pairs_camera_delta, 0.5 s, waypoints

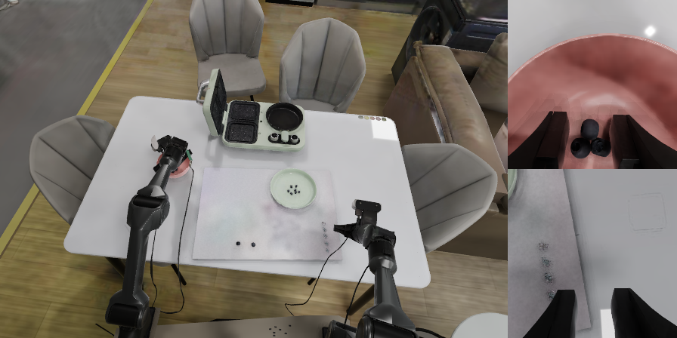R 321 194 948, 7 11 99, 98 18 -9, 23. L -329 -10 1206, -32 31 89, 76 -47 44, 28. Camera 1029, 3 -56 -83

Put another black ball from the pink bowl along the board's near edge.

R: position x=+1 y=+0 z=+0 rotation rx=+0.0 ry=+0.3 rz=+0.1 grip=-1 | L: position x=-1 y=+3 z=+7 rotation rx=+0.4 ry=+0.5 rz=-0.5 grip=-5
